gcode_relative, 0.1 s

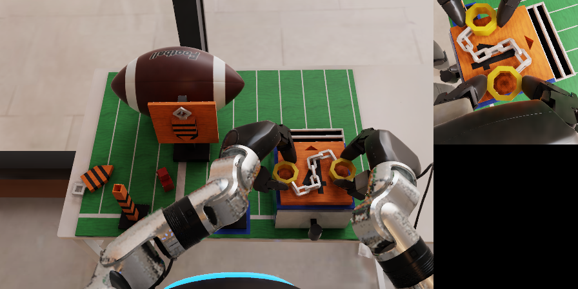R 330 -188 117, 19 52 -83, 93 -36 -1, 39, tips -14 60 129, -15 108 127, -48 44 59. L 333 -93 114, -23 -54 -81, 93 -36 -3, 39, tips 11 63 125, 12 111 132, 47 44 55. Camera 3 -6 757, 52 3 -85, -3 -100 -5

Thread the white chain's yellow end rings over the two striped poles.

T1 G91 G1 X-6.4 Y-2.7 Z0.5 A0.0 B0.1 C0.8 S0.0
T2 G91 G1 X2.3 Y1.1 Z0.5 A0.0 B0.0 C0.7 S0.0
